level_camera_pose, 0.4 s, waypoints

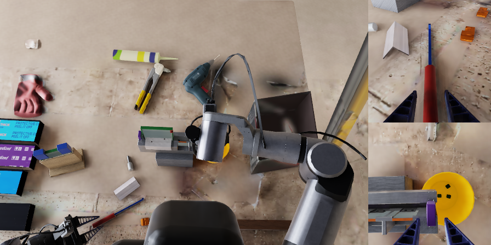R 71 976 383, 2 91 41, 100 0 -5, 30. L -324 1148 128, 82 35 45, 48 0 -88, 35. Camera 1173, -1 91 41, 100 1 0
R518744346502591541600500495030 L419787282582535545548500412035

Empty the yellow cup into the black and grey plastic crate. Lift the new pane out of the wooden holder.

R525738347482592535596508528030 L417771282569567528530509405044
